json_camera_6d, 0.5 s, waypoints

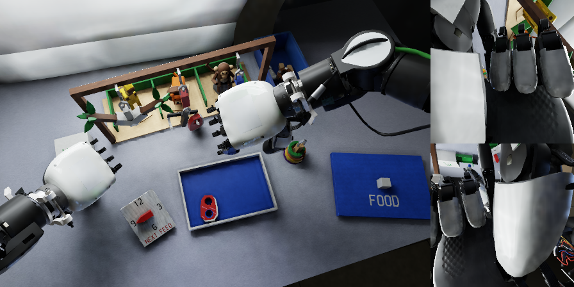R 64 8 559, 1 60 80, 100 -6 3, 42, tips 22 108 81, 26 43 89, 23 74 8, 41 72 -2, 58 70 -13. L -256 78 591, 0 38 92, 60 -74 31, 7, tips 34 -88 67, 35 -59 73, 15 -76 6, 30 -74 -6, 46 -72 -18. Camera 636, 0 -37 -93
{"right": {"position": [0.064, 0.008, 0.559], "rotation": [-0.064, -0.797, 0.601, 0.998, -0.057, 0.030], "gripper": 0.042, "thumb": [0.022, 0.108, 0.081], "index": [0.026, 0.043, 0.089], "middle": [0.023, 0.074, 0.008], "ring": [0.041, 0.072, -0.002], "little": [0.058, 0.070, -0.013]}, "left": {"position": [-0.256, 0.078, 0.591], "rotation": [-0.800, -0.555, 0.229, 0.600, -0.738, 0.309], "gripper": 0.007, "thumb": [0.034, -0.088, 0.067], "index": [0.035, -0.059, 0.073], "middle": [0.015, -0.076, 0.006], "ring": [0.030, -0.074, -0.006], "little": [0.046, -0.072, -0.018]}}

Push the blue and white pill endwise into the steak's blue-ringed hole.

{"right": {"position": [0.064, 0.008, 0.559], "rotation": [-0.063, -0.797, 0.601, 0.998, -0.057, 0.029], "gripper": 0.040, "thumb": [0.022, 0.108, 0.081], "index": [0.026, 0.043, 0.089], "middle": [0.023, 0.074, 0.008], "ring": [0.041, 0.072, -0.002], "little": [0.058, 0.070, -0.013]}, "left": {"position": [-0.104, 0.093, 0.559], "rotation": [-0.439, -0.832, 0.338, 0.898, -0.412, 0.154], "gripper": 0.000, "thumb": [0.034, -0.088, 0.067], "index": [0.035, -0.059, 0.073], "middle": [0.015, -0.076, 0.006], "ring": [0.030, -0.074, -0.006], "little": [0.046, -0.072, -0.018]}}
